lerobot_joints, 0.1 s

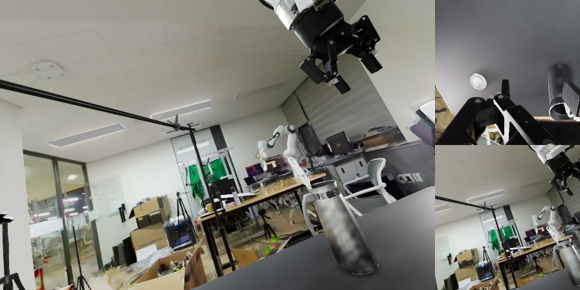R joints -4 -24 20 -140 -10 122 29, 436 66 438, 14 -29 -95, 19 95 -26, 60. Camera 122 390 336, 98 -4 21, 3 -95 -32
{"j1.pos": -4.3, "j2.pos": -23.9, "j3.pos": 19.7, "j4.pos": -140.3, "j5.pos": -10.5, "j6.pos": 121.6, "j7.pos": 28.5, "grip.pos": 71}

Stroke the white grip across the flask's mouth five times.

{"j1.pos": -8.3, "j2.pos": -12.4, "j3.pos": 23.6, "j4.pos": -129.2, "j5.pos": -12.3, "j6.pos": 117.5, "j7.pos": 43.4, "grip.pos": 71}
